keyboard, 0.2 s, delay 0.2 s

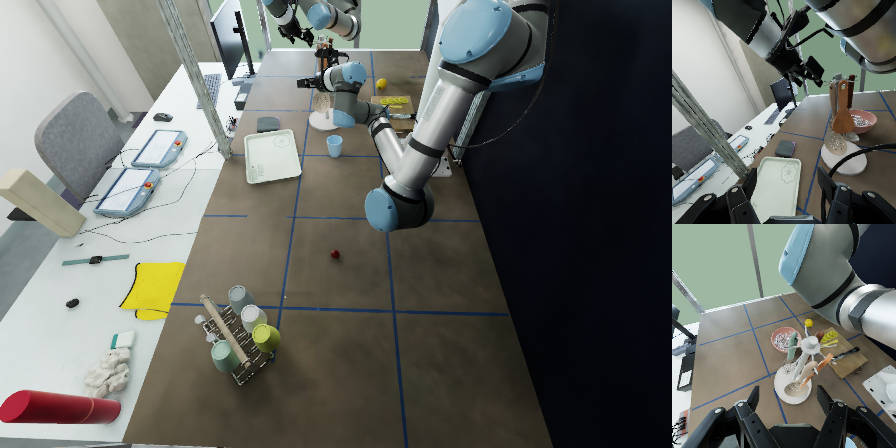R -156 565 1390, 28 79 54, 89 -1 -45, 87. L -117 600 1105, -55 48 69, 84 28 47, 83. Camera 999, -1 81 58, 100 1 0

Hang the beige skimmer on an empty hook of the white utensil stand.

esc
